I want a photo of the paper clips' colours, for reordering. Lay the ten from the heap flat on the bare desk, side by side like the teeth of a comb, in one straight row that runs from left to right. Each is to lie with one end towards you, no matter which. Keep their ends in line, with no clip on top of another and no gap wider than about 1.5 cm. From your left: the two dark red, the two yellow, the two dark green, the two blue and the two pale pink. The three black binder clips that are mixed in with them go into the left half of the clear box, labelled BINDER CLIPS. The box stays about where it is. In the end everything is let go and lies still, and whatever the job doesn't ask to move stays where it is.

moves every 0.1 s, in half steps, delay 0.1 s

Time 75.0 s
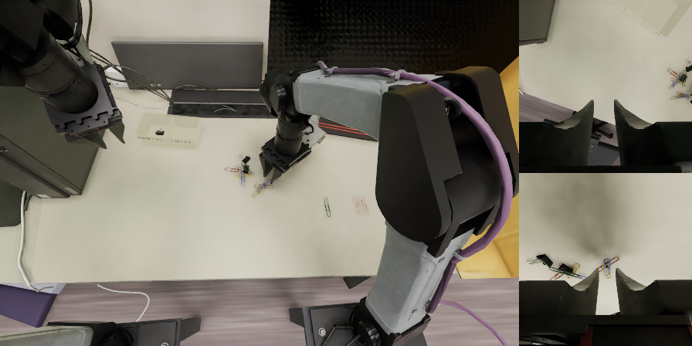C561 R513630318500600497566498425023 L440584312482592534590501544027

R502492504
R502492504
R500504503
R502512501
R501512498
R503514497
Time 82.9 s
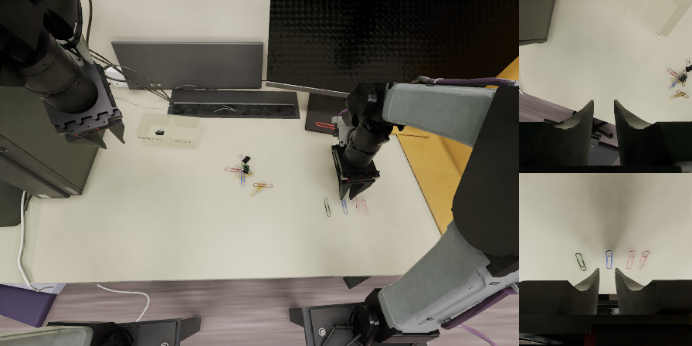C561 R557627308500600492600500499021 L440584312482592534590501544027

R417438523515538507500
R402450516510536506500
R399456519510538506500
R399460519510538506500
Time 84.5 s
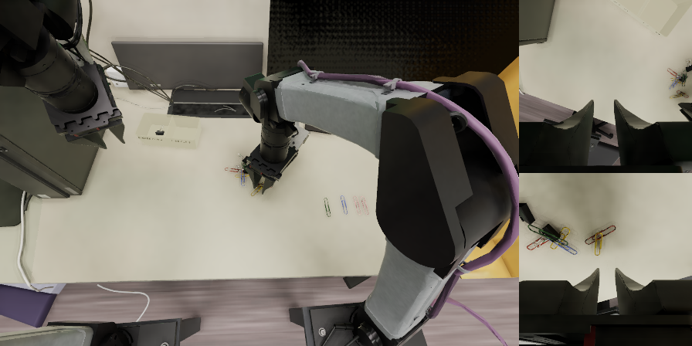C561 R505627311499600498579499438021 L440584312482592534590501544027

R490532499501514496500
R493520496500508497500
R494514498
R496510499
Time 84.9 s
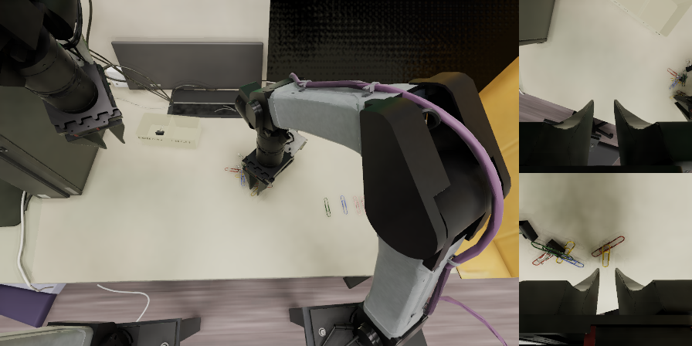C561 R504632311501600498575498434021 L440584312482592534590501544027

R496512499
R495514496
R497514497
R495512496
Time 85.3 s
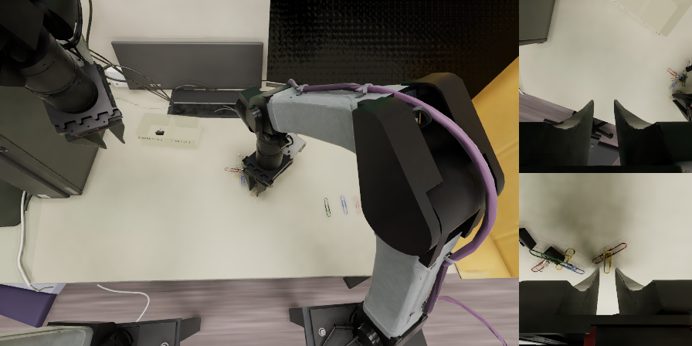C561 R504635311501600498575498433021 L440584312482592534590501544027

R495510496
R495508496
R495508496
R495508496
R495508496
R495508496
R495508496
R495508496
R495508496
R495508496500500500485
R495508496500500500485
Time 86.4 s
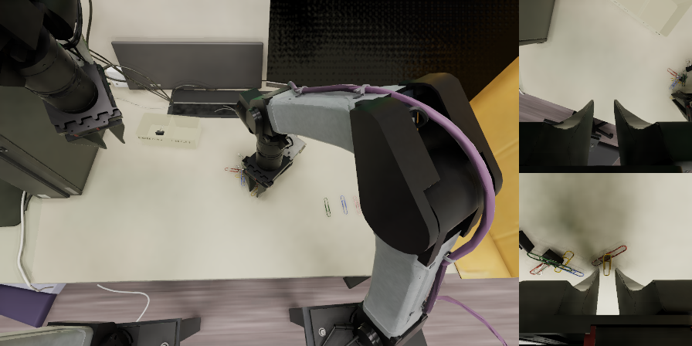C561 R504635312500600499575499433014 L440584312482592534590501544027

R501508493500500497492
R500508494
R500508494
R500508494
R496484499
R493462505502500494500
R499428504505486494500
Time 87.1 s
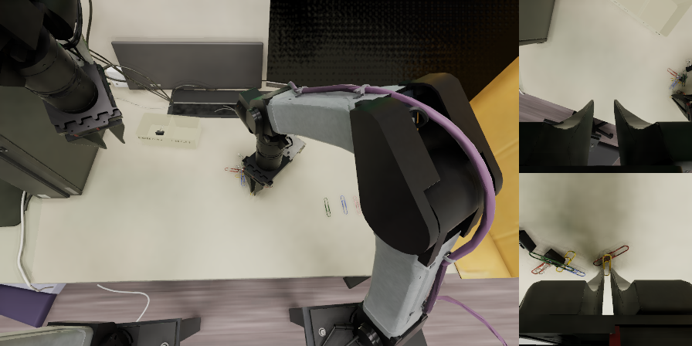C561 R505635311502600497574497433008 L440584312482592534590501544027

R498400511510474495500
R523406507511462499500
R545416499513454506500
R548432496512458508500
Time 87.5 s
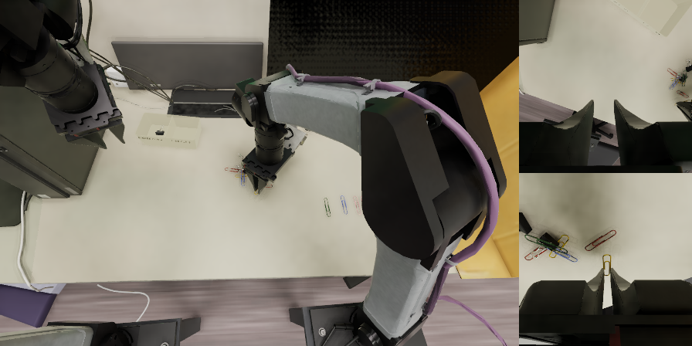C561 R507626310506600498582494443008 L440584312482592534590501544027

R567450486507456504500
R579468478503454500500
R572474477502458501500
R572472480503456503500
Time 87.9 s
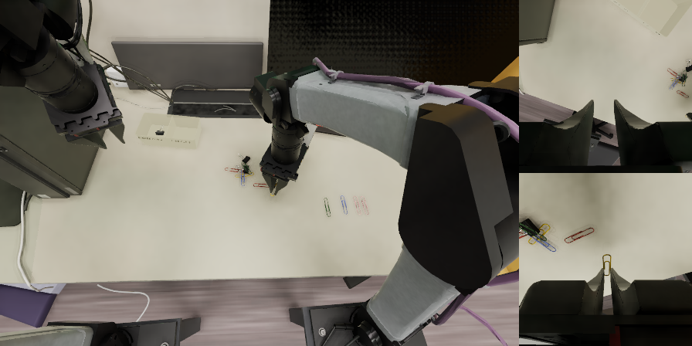C561 R518623306506600497591493459008 L440584312482592534590501544027

R577470481505452504500
R567472486506456505500
R567482486508454507500
R571494485506450508500
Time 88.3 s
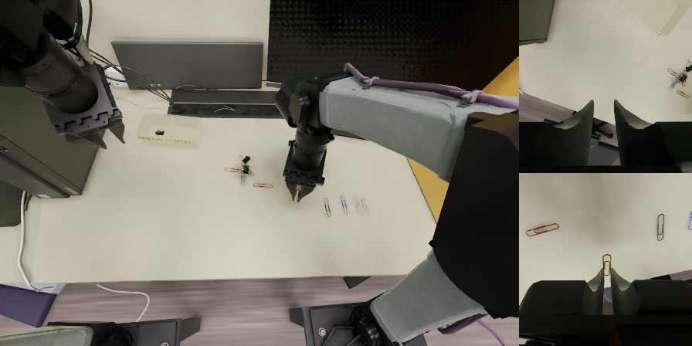C561 R529623302506600497597494476008 L440584312482592534590501544027

R561494484503456508500
R541510493503458508500
R518520500505460510500
R513524498504464511500
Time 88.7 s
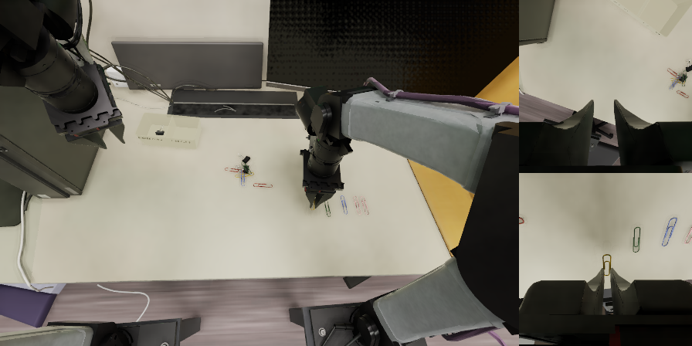C561 R537627300505600498600495495008 L440584312482592534590501544027

R510522495501470511500
R505518497501480508500
R500516500499486507500
R497514500499492507500
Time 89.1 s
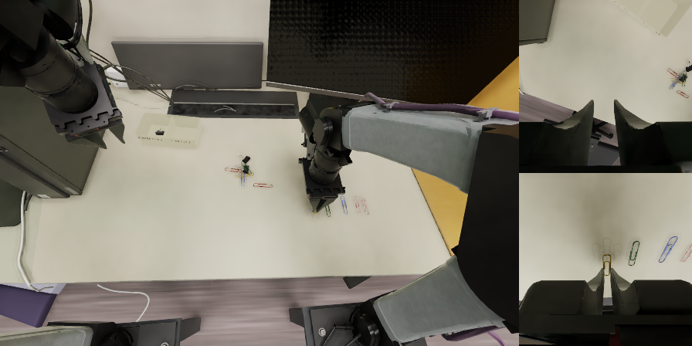C561 R539632300504600499600496505008 L440584312482592534590501544027

R497514500499494507500
R497512500499496507500
R497510500500496506500
R497510500500496506500
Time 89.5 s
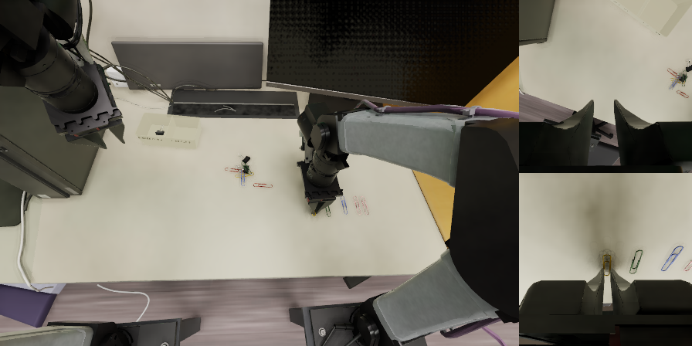C561 R539635300503600499600497506008 L440584312482592534590501544027

R497506500500498506500
R498504499500498506500
R498504499499498504500
R498506499499498504500
R498504499500498506500
R497504497499498507500
R497506497499498507500
R497506497500498506500
R498504499
R498504499
R497504497499498504508
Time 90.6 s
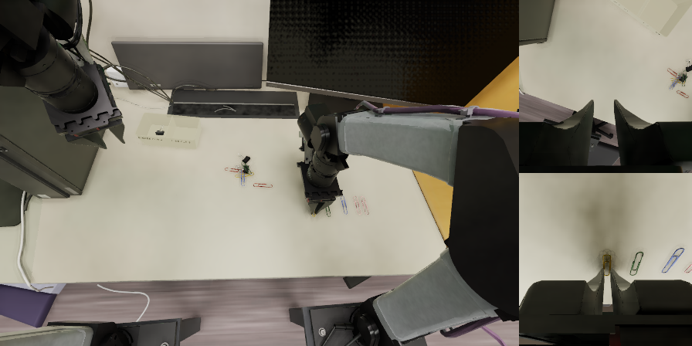C561 R539635300503600499600497507008 L440584312482592534590501544027

R496504499498498506508
R496504499499498507506
R493506499499498507500
R493506499499500507500
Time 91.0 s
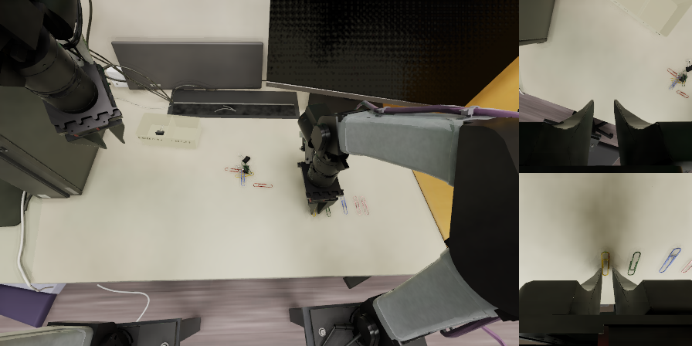C561 R540635300504600499600496507014 L440584312482592534590501544027

R493506499499500507500
R492484503498498509500
R489460509498498511500
R488444511498482514512
R487430521501466517512
R482426527507452516507
R477422530511446515500
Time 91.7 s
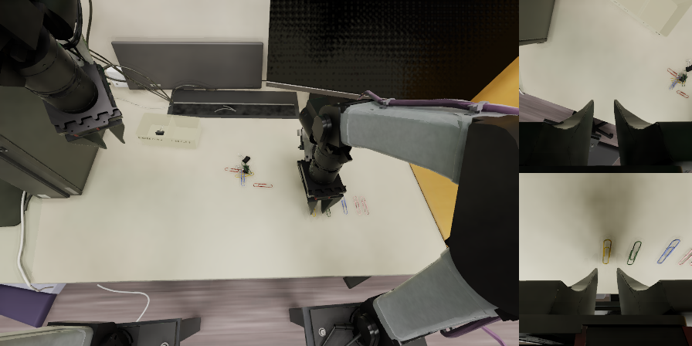C561 R540629299502600493598499517026 L440584312482592534590501544027

R464428533512442513500
R452434535512440513500
R440448536512440513500
R439460535508440512500
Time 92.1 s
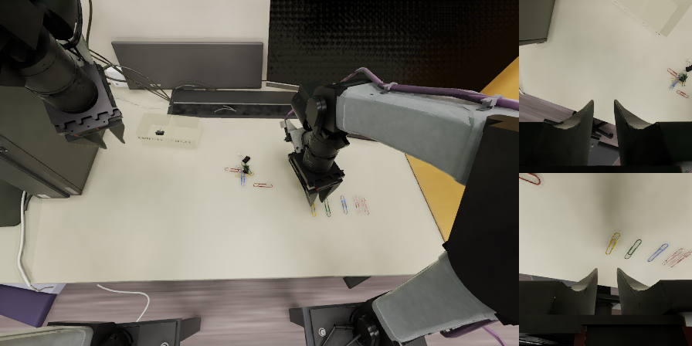C561 R535622303501600496591501542026 L440584312482592534590501544027

R437472530505442510500
R437480528502442510500
R437482528502442510500
R437480528502442510500
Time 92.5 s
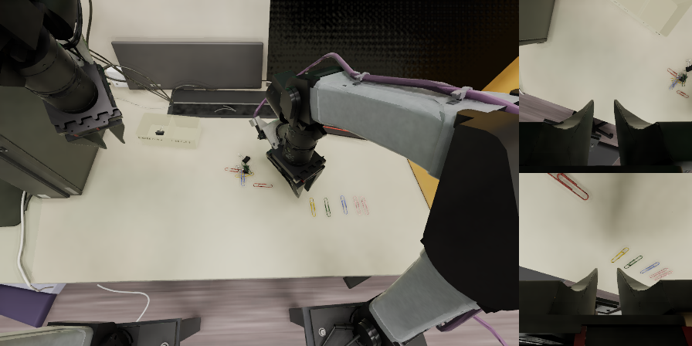C561 R526621307501600497576502565026 L440584312482592534590501544027

R437480528502440510500
R437480528502440510500
R435482526502440510500
R435484526502442510500
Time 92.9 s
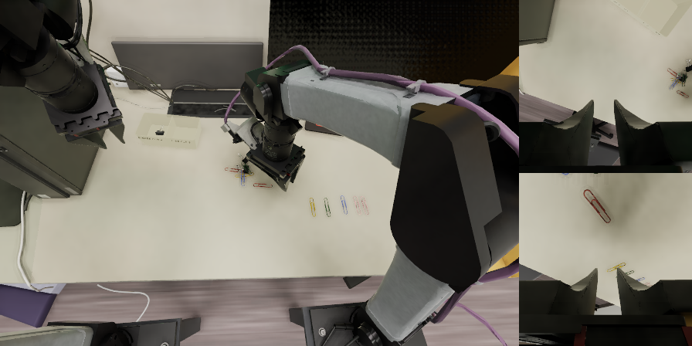C561 R518621311501600497555502583026 L440584312482592534590501544027

R437492525501440508500
R439498525501440508500
R446510520502440507500
R454518516503440505500
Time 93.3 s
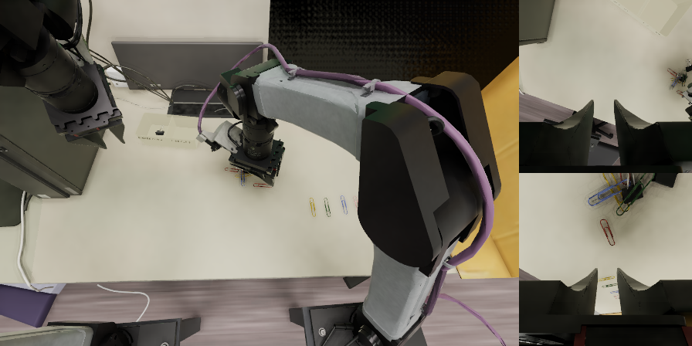C561 R511624314502600496531503595026 L440584312482592534590501544027

R464528514505448504500
R475530513504458501500
R489532504501468498500
R494522498498476499500
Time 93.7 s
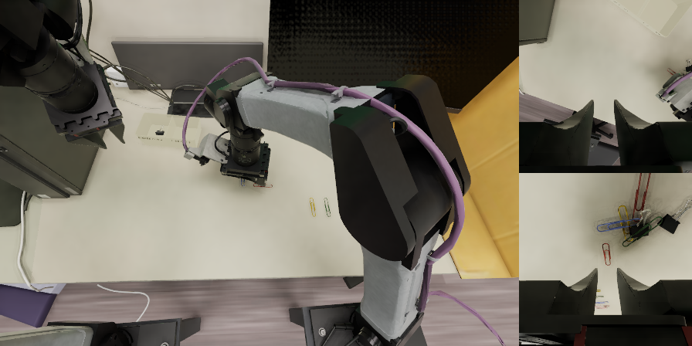C561 R506630316501600499511501599026 L440584312482592534590501544027

R495518496500484500500
R493514499500488503500
R493514496499490502500
R493514496499492502500
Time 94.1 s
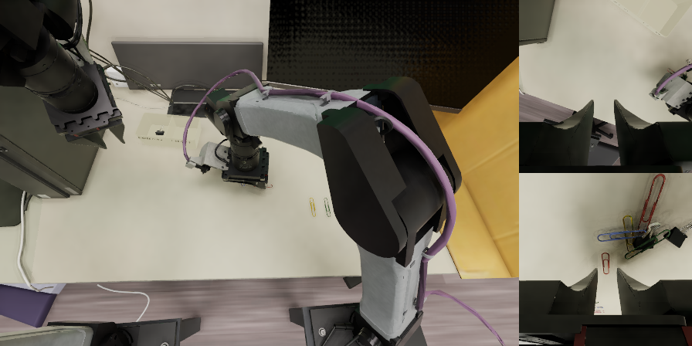C561 R507634316502600499507501600026 L440584312482592534590501544027

R493514496499492502500
R494514495499492502500
R491512495497494503500
R494512495497494503500
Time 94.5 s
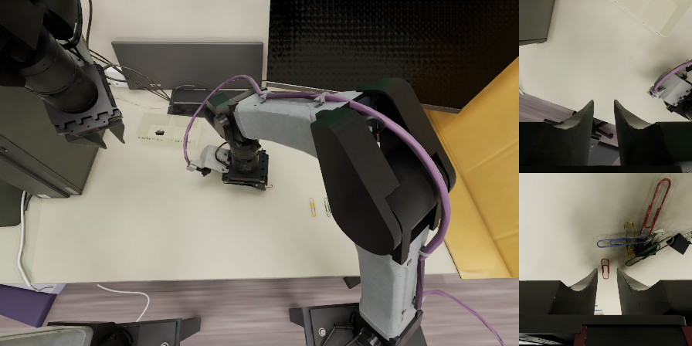C561 R507635316503600500506500600026 L440584312482592534590501544027

R494512495497494503500
R494512495497494503500
R494512495497494503500
R494512495497494503500
R495512493497494503500
R495512493497494503500
R495512493497494503500
R495512493495494503500
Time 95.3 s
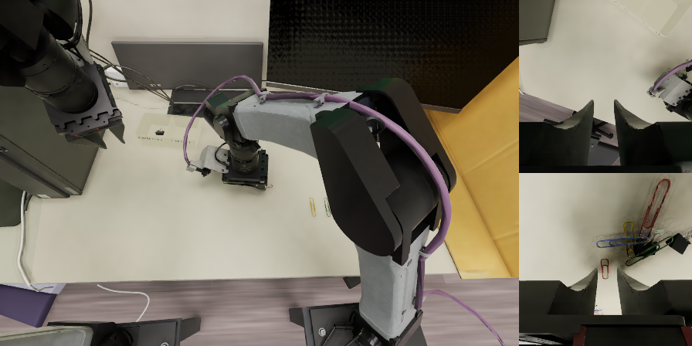C561 R507635316503600500506499600026 L440584312482592534590501544027

R494512495495494503500
R494512495496494505479
R494512495496494505479
R494512495497494503489
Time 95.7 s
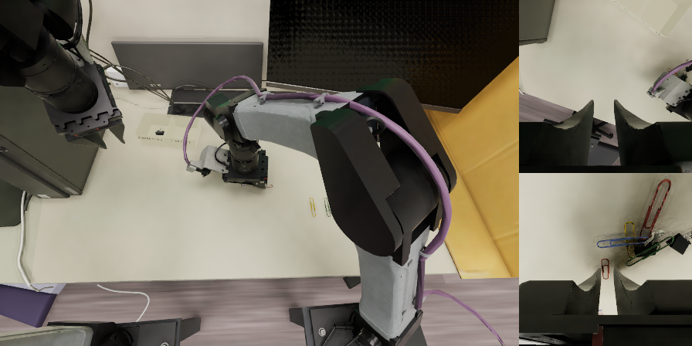C561 R507635317503600501506499600008 L440584312482592534590501544027

R497512492495494503500
R497512492495494503500
R497512492495494503500
R493488496497494500500
R490466502498494499500
R489446504500508497500
